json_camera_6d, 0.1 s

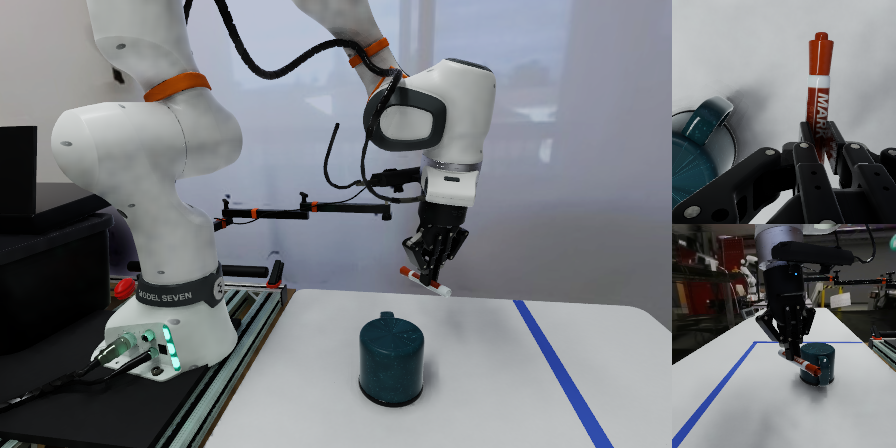R 163 92 654, -6 90 44, 85 -19 49, 15. Camera 418, -3 -95 -30
{"arm": {"position": [0.163, 0.092, 0.654], "rotation": [-0.526, -0.402, 0.750, 0.849, -0.190, 0.494], "gripper": 0.015}}

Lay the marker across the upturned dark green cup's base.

{"arm": {"position": [0.152, 0.083, 0.650], "rotation": [-0.535, -0.411, 0.738, 0.842, -0.186, 0.507], "gripper": 0.000}}
